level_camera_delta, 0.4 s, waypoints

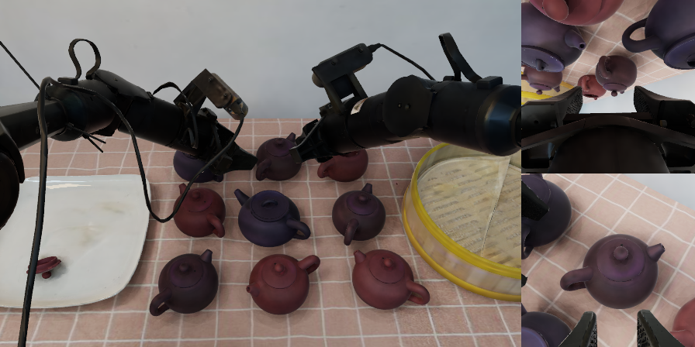R 66 423 464, -41 71 57, 81 0 59, 21. L -41 461 485, 68 66 31, -49 9 87, 62. Camera 554, -1 73 69, 100 1 0

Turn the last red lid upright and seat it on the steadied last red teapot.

R512469484511527525499 L444459468480471508501
